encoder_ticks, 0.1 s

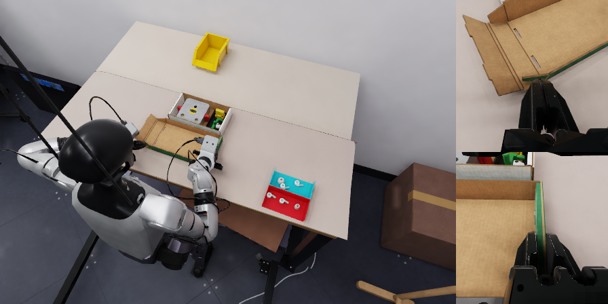R joints -18 -22 17 -21 51 49 -44, 324 -110 19, 78 2 -63, 3 -100 0, 9. L joints -10 77 -27 -37 -78 30 21, 250 140 37, 65 -35 -67, -46 -89 1, 0. Camera -145 -360 937, 46 19 -86, 38 -92 0
1849,1793,2246,1806,2632,2605,1545,9,1934,2925,1739,1628,1165,2387,2282,0

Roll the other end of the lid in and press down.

1849,1793,2246,1806,2632,2604,1544,0,1781,2824,1714,1712,1041,2497,2437,0
